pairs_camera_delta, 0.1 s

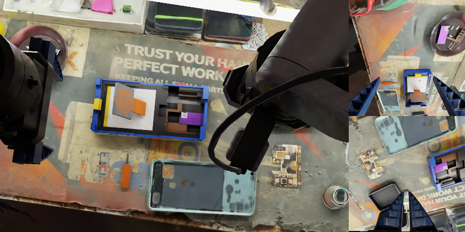R 122 -12 738, -3 20 98, -91 -41 5, 9. L -172 -4 705, 9 20 98, 8 -98 19, 100. Camera 789, 0 -19 -98

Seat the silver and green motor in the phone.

R: position x=-41 y=-9 z=-8 rotation rx=-0.8 ry=+3.0 rz=+21.3 grip=-9 | L: position x=+0 y=+0 z=+0 grip=+1
